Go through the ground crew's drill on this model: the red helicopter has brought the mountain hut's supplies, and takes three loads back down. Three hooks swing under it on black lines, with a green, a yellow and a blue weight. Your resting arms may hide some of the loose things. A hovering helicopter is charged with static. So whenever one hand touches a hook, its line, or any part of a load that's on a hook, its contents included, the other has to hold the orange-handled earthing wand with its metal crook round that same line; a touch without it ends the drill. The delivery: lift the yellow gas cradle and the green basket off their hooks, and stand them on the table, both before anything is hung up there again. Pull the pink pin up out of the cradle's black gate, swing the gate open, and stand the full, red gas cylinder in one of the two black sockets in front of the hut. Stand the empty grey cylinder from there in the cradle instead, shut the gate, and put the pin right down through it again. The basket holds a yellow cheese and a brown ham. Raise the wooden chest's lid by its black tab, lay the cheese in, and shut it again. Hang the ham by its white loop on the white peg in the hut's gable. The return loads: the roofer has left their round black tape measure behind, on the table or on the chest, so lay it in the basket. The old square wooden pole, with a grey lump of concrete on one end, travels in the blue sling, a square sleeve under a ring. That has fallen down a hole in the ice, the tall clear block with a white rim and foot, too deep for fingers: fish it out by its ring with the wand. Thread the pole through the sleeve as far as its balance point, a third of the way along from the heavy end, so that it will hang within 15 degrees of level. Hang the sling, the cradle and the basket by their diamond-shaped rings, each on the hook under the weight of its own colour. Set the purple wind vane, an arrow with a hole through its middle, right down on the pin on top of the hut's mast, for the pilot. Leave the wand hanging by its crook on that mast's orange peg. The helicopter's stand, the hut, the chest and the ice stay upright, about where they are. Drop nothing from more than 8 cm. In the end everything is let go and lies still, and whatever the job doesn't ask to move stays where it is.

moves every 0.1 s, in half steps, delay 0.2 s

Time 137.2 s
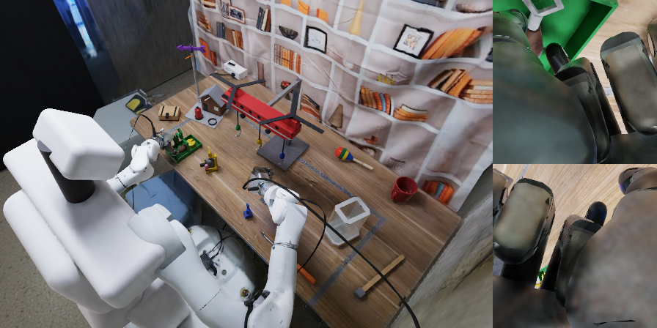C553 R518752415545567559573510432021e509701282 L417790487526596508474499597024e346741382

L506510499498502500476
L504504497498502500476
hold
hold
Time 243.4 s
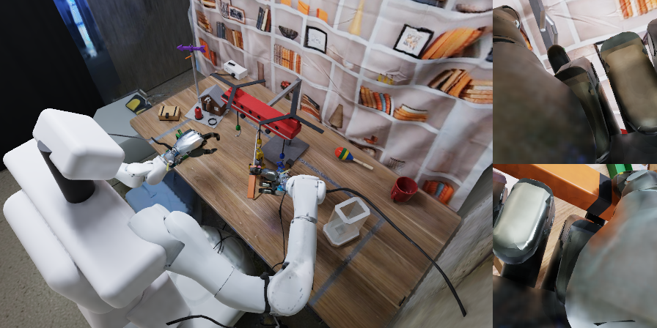C553 R506738419408519533472407475013e521692296 L465749463583549525521430568033e326722430

L444490532465492483500
L444488532467492482500
L440490532467496482500
L438490531467498482500e450466448
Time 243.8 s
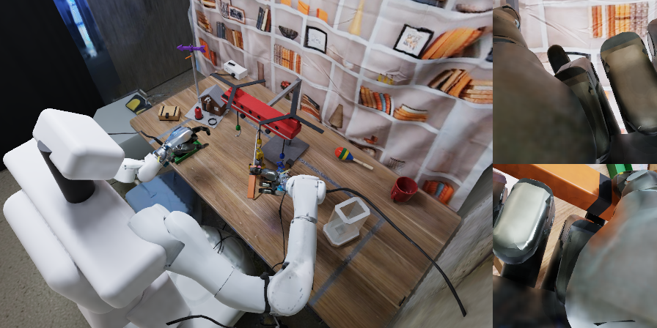C553 R506738419408519533472407475013e521692296 L456747468588544518510446583033e318718424

L432492534468498486500e451468436
L423498541466496487500
L446496532481498493500
L448500529483498494500
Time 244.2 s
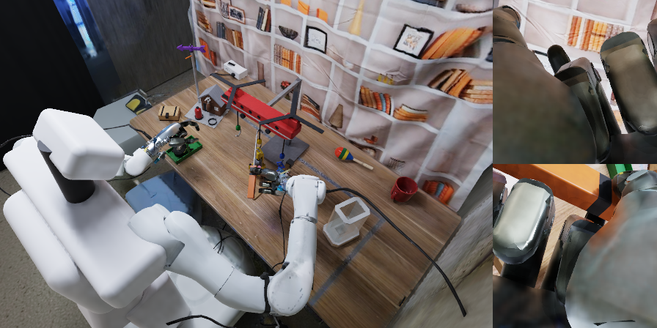C553 R506738419408519533472407475013e521692296 L444745474593536508504468595033e310711416

L440504531477500491500e472472461
L432506536477500493500e474470459
L431514540481500495500
L433518540483500496500
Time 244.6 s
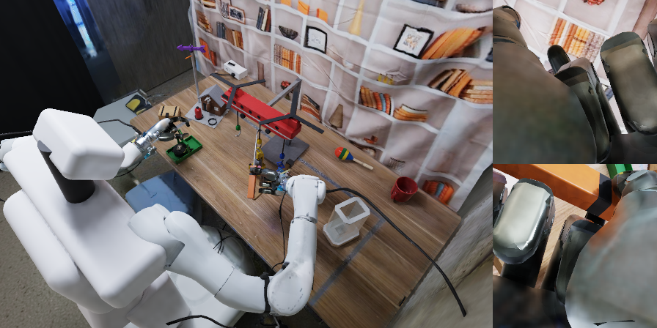C553 R506738419408519533472407475013e521692296 L432745481595530502503484599033e305704411

L431526540483500496500
L453518527490500497500
L459532526492500501500
L457542528492502499500
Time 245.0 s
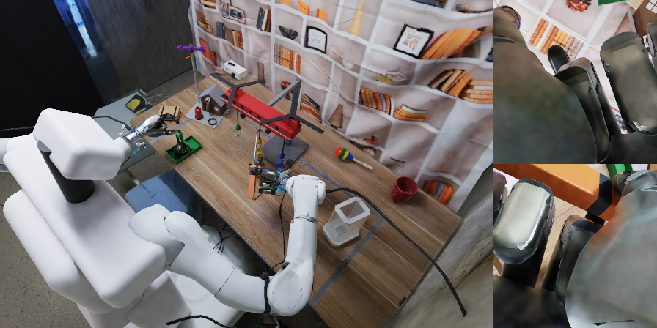C553 R506738419408519533472407475013e521692296 L422749486596528499503493600033e302701409

L452550533492500499500
L467538525
L491538511496500501500
L505538503
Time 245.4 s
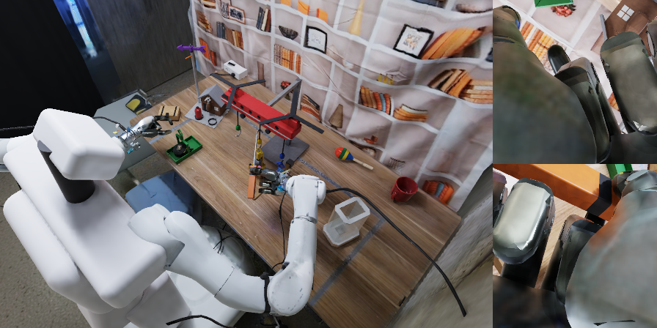C553 R506738419408519533472407475013e521692296 L413756492596527498503498600033e303702409

L508536501
L508530501
L506524501
L504520501498500498500
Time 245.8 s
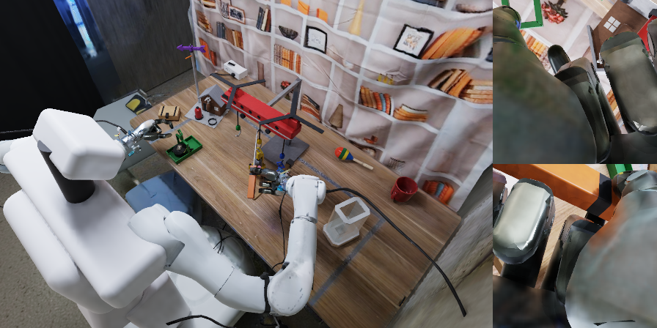C553 R506738419408519533472407475013e521692296 L414763492596527497503499600033e305706410

L504518501
L504516501
L504516499
L506516499
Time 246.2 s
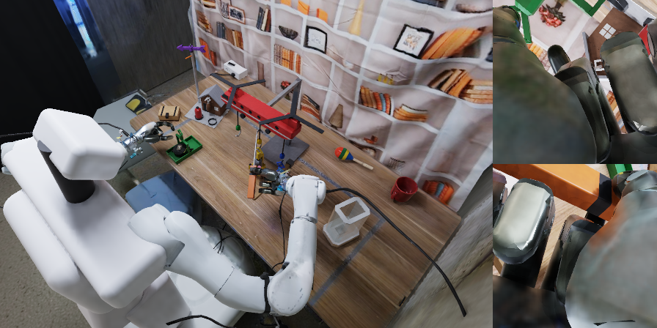C553 R506738419408519533472407475013e521692296 L415767492596526497503500600033e307709411

L504512499
L502504500
hold
hold
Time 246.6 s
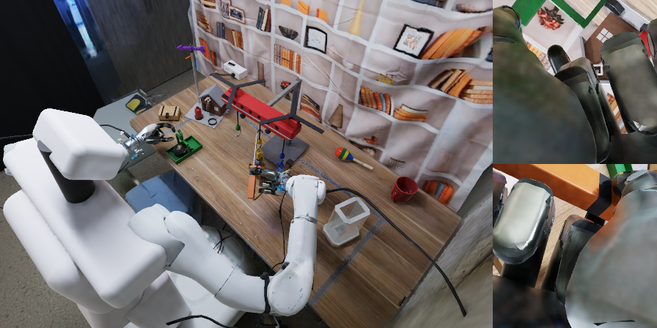C553 R506738419408519533472407475013e521693298 L415768492596526497503500600033e308711411

hold
R498494518 L520506501
R499488536 L540512500
R481492535 L542510500
R467502523 L536504501
R452512507 L529504502
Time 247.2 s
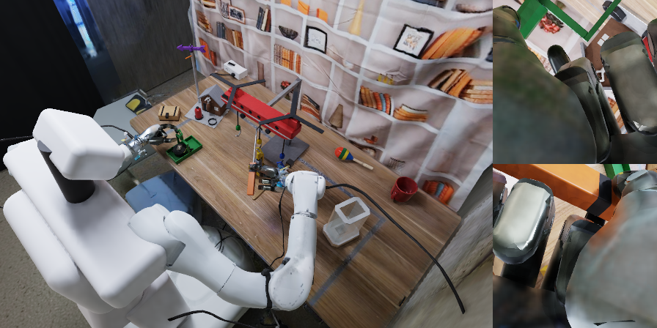C553 R506737424408519534471408475013e521694300 L420770492596526497503500600033e310713412

R449516499e498496488 L524502501
R441514496e498492484 L514500500500502498465
R437514495500498500491 L506498499500502498465
R428506504505494503491 L500502502500500500490
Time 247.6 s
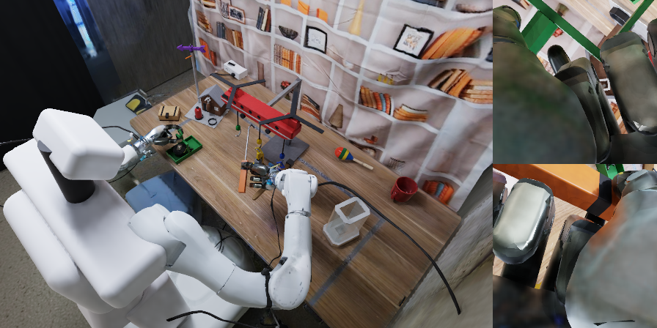C553 R494739425408519534472408474013e521696300 L425771492597525496504500600014e312715413

R425502514507492507491 L498502502500498500490
R434498517507492507491 L498502502500500500490
R439498529505496507491
R443496542503498510491
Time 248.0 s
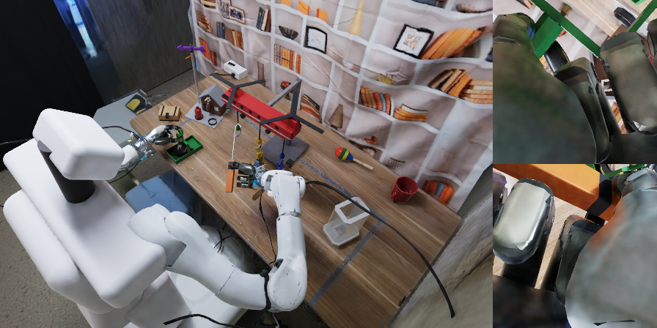C553 R482739428406514531476408469013e520699302 L425771492597525496504500600014e312716413

R447494544503498510491
R464498549502502512491
R479500551500508514491e499518538
R484500549498508514491e501514534
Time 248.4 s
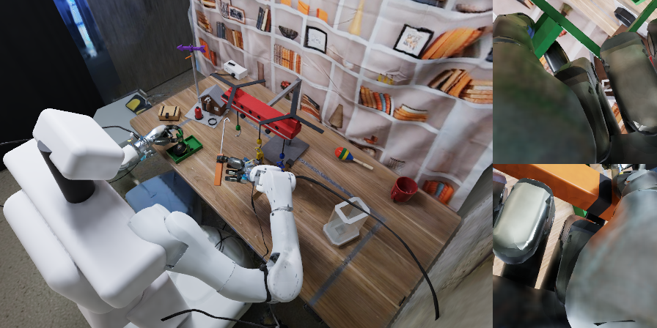C553 R473738435405508531481407468013e519704308 L425771492597525496505500600014e312716413

R491502536497506510491
R498500531498510512491 L500490500
R504500526498512512491 L500482500
R503504522496512513491 L502476498
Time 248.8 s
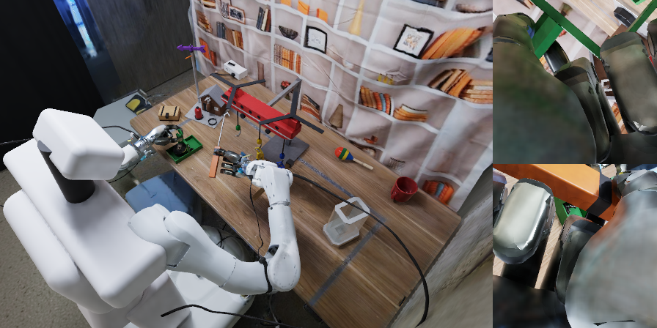C553 R471737443407500537488405470013e519707313 L424771493597526496504500600014e312715413

R502504514497506508491 L504476497
R501504506 L504476499
L504476499
L504472499
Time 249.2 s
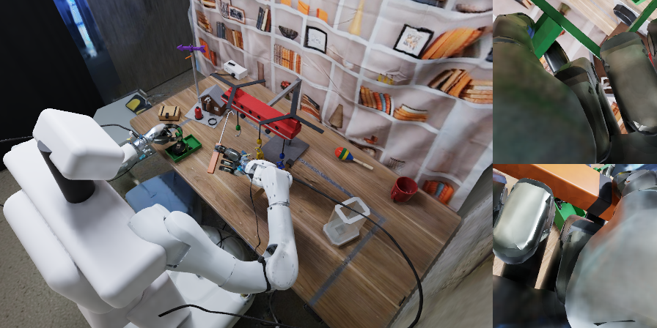C553 R472738446409495542492404472013e518709314 L424769493596526496504501600014e310713413

L504472497
L504476497
L506482497
L506486499
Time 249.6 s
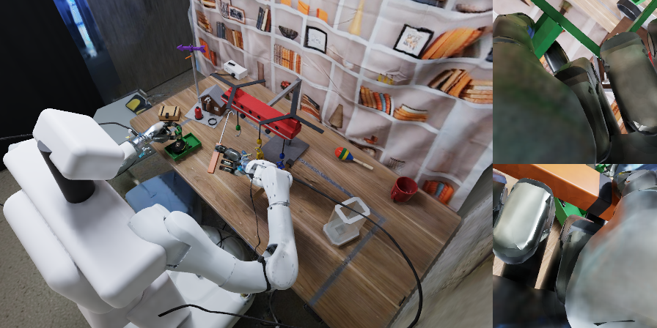C553 R472738446409495541492404472013e518709314 L424766493596526496504501600014e309712413

L504488499
L504488499
L504488499
L504488499
L504488499
L504490497
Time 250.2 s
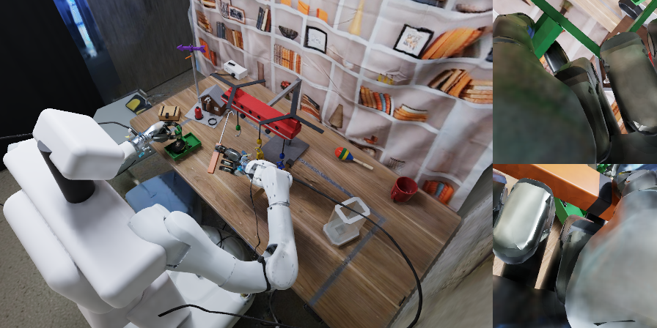C553 R472738446409495541492404472013e518709314 L424765493596526496504500600014e309711413

L504494497
hold
hold
hold
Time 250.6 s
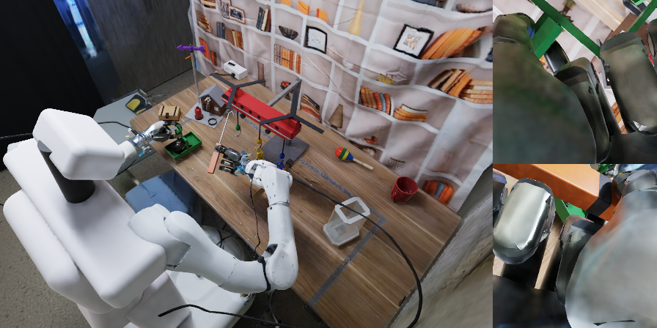C553 R472738446409495541492404472013e518709314 L425764493597526496504500600014e309712413

R518498496496500501491 L519490489
R533498489494500501491 L537484479
R543498488 L556480466500498498490
R541498486 L564480463
R527498490 L550484469
R512502484 L550488469
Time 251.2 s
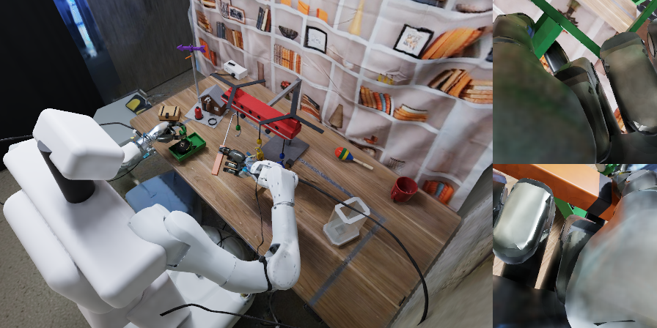C553 R477738444409496541493404475013e519707313 L433762487596526497503500600014e310713413

R500508474 L556492466
R497508476 L550490469
R496504486 L552490469500498498490
L558496466
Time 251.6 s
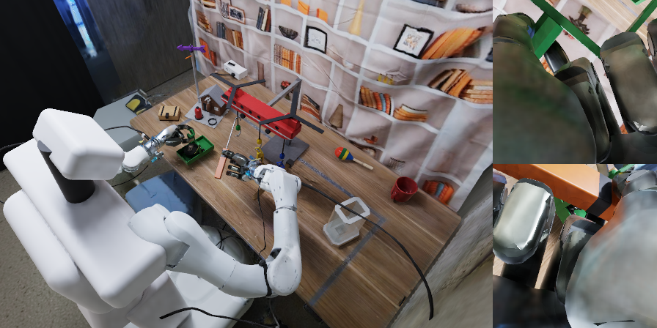C553 R478740440409496541493403475013e519706310 L443760481597526497503500600014e313717413

Re506490499 L552492467
R502496502e506490501 L552492469
L560494466
R502496502 L552494467
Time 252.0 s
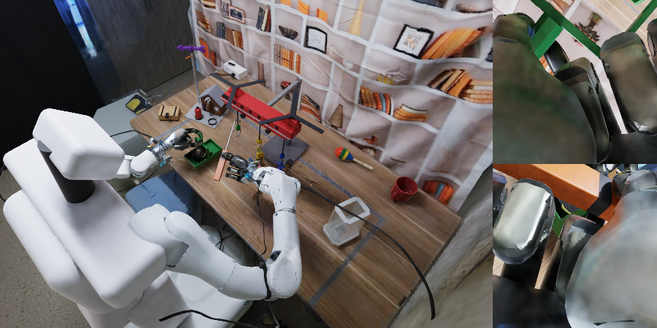C553 R478740439409496541493403475013e519705308 L454760475596527499501500600014e319724412

R502496502 L554490470499498496490
R502496502 L562492469
R502496502 L554490470
R502496502 L550486479502500498490
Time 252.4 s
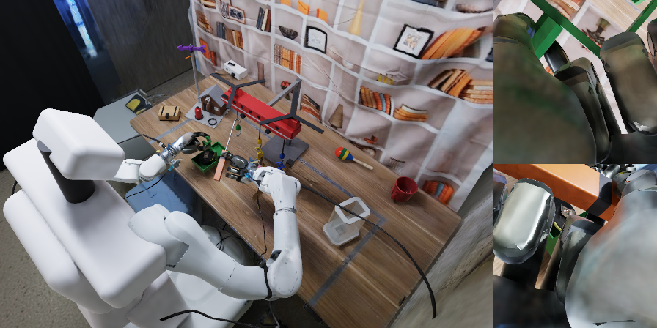C553 R478740439409496541493403475013e519705308 L464760469597526499500500600014e325730411

R502496502 L547486488
L546484486
L539486489
L523490493
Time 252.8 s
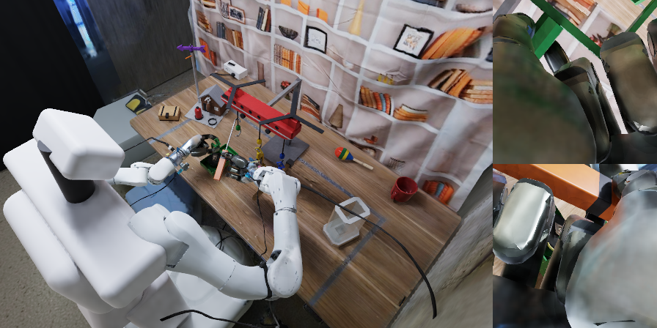C553 R478740439409496541493404475013e519705308 L472758467597526500500500600014e331734410

L518490498500500500490
L518492500
L520486497
L520488497
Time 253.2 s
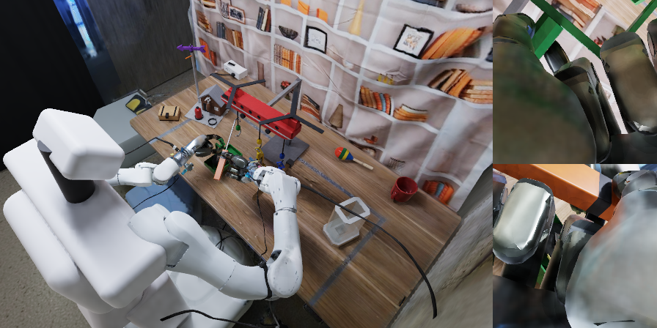C553 R478740439409496541493404475013e519705308 L475757466596526500500500600014e334737411

L518490498
L518490500502500500490
L516492500
L512494498
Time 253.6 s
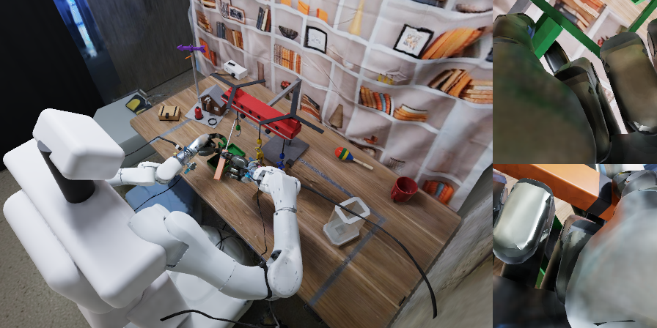C553 R478740439409496541493404474013e519705308 L478756466596526500500499600014e337738411

L506496499
hold
hold
hold
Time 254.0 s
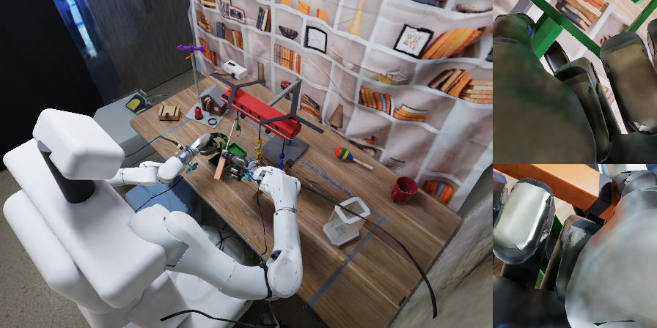C553 R478740439409496541493404474013e519705308 L480755466597526500500499600014e339739411

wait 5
L524496501
L549490505
L546490512
L531494520
L521502523
L519502524
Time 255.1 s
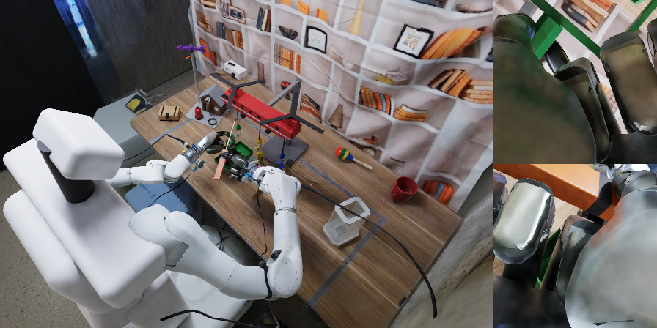C553 R478740439409496541493404474013e519705308 L488754468597526500500499600014e346742413

L517508522
L513514518
L508512513
L507512509
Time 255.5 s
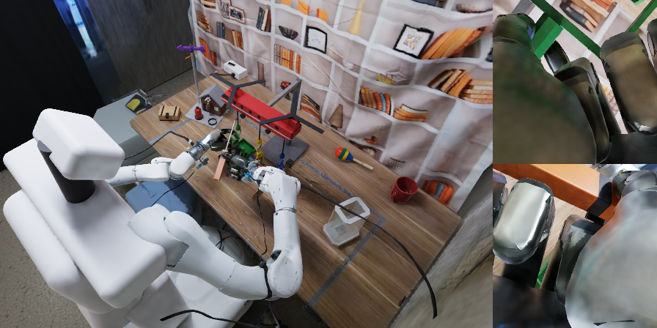C553 R478740439409496541493404474013e519705308 L491755472597526500500499600014e349743415

L507512507
L507514507
L507512507
L505512503
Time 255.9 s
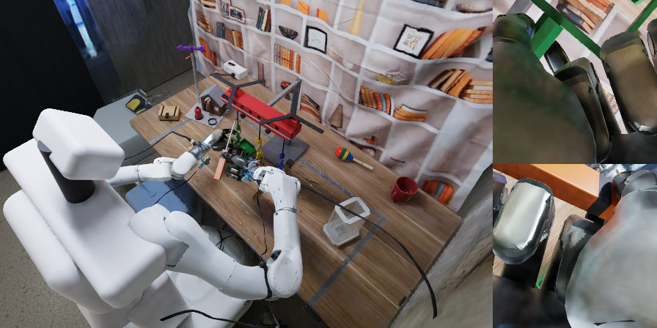C553 R478740439409496541493404474013e519705308 L492757473597526501500499600014e351743416

L502512502
L500508500
hold
hold
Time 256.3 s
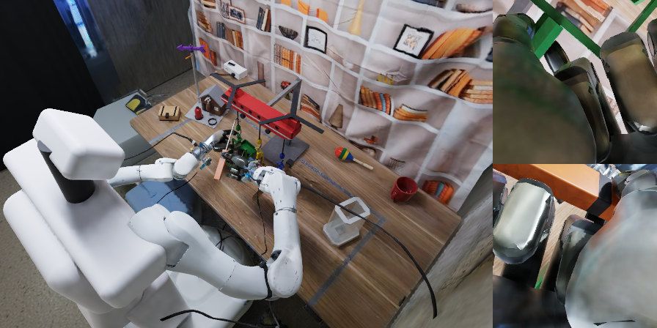C553 R478740439409496541493404474013e519705308 L493760474596526500500499600014e351743416

hold
L498500500500498500526
L498500500500498500526
L500500500500500500518
L500506500
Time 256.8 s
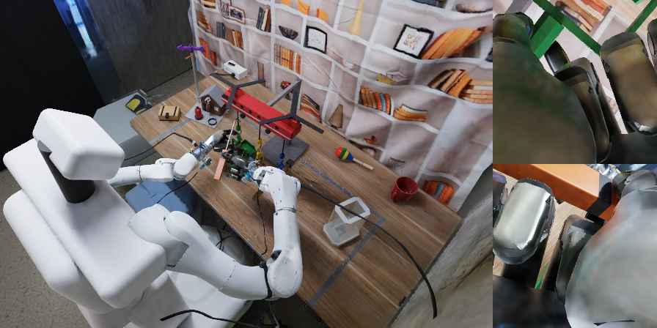C553 R478740439409496541493404474013e519705308 L493758474597525501499498600031e352743416

L498508500
L498510498
L498510498
L498510500
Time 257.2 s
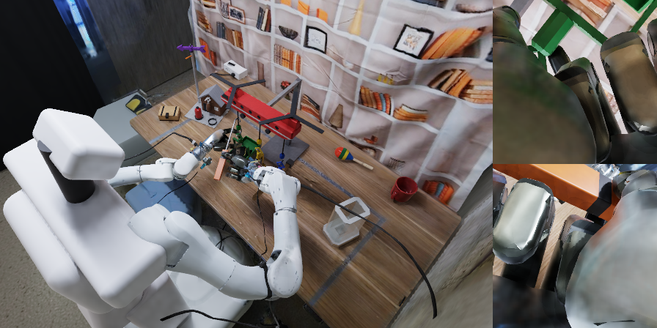C553 R478740439409496541493404474013e519705308 L493758474597525501499498600033e352743416

L498510500
L498510498
L498510498
L498510500
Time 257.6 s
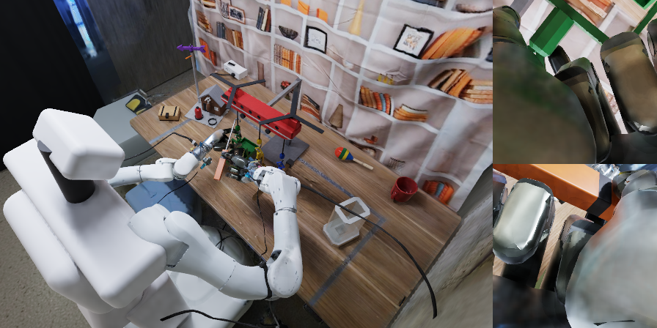C553 R478740439409496541493404474013e519705308 L493758474597525501499498600033e352743416

L498510500
L498510500
L498510500
L498510498
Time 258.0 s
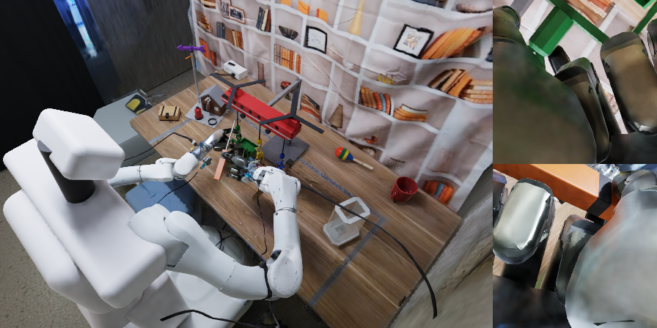C553 R478740439409496541493404474013e519705308 L493758474597525501499498600033e352743416

L498510500
L498508500
L498506498
L498504498
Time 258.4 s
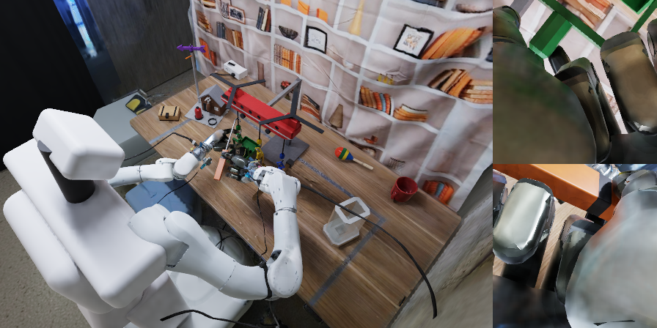C553 R478740439409496541493404474013e519705308 L493759474597526501499499600033e352743416

L498504498
L500504498
L500504498
hold
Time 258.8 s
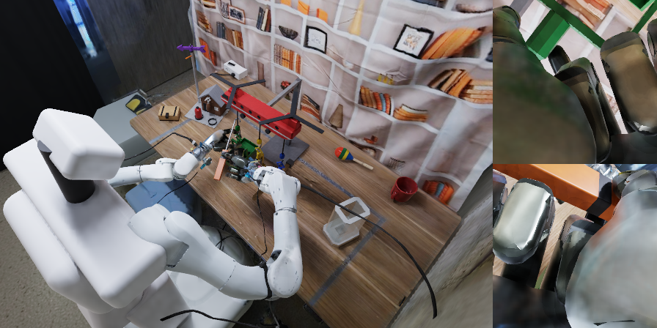C553 R478740439409496541493404474013e519705308 L493759474597526501499498600033e352743416

hold
hold
hold
hold
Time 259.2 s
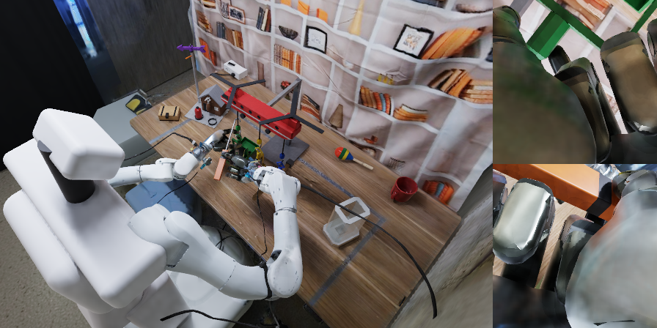C553 R478740439409496541493404474013e519705308 L493759474597526501499498600033e352743416

hold
L478496499
L456490500
L444484502
